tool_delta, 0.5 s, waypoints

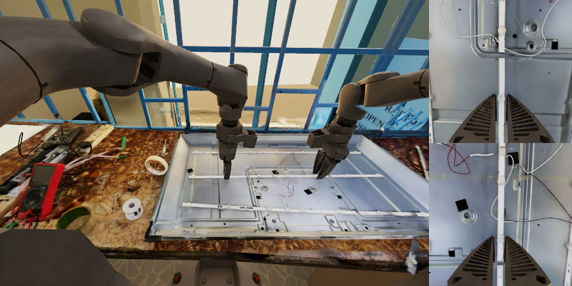R 433 519 503, 0 100 0, -3 0 100, 22. L 53 519 497, 0 100 0, 3 0 -100, 21. Base. Camera 545, 1 59 81, 100 -1 0

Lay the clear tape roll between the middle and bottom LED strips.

R500502495500500500501 L501499494501500500503 B500500500
